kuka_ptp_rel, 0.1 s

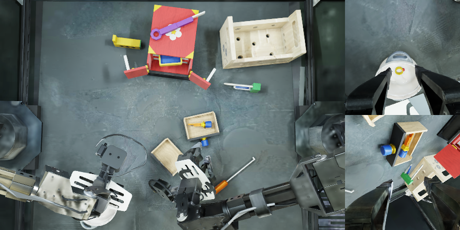R joints 23 29 -1 -32 94 7, -43 -91 105, 67 -22 -71, 71 47 53, 43. L joints -23 1 26 3 62 -94, -127 162 117, 4 -3 -100, -37 -93 1, 34. Camera 3 4 952, 7 -2 -100, 0 -100 2

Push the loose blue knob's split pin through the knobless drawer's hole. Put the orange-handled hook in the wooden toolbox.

R: PTP_REL {A1 0.55, A2 -0.66, A3 0.78, A4 2.60, A5 -0.98, A6 -1.68}
R: GRIP(43.5)
L: PTP_REL {A1 1.69, A2 0.75, A3 -1.41, A4 0.35, A5 0.24, A6 5.08}
L: GRIP(33.3)
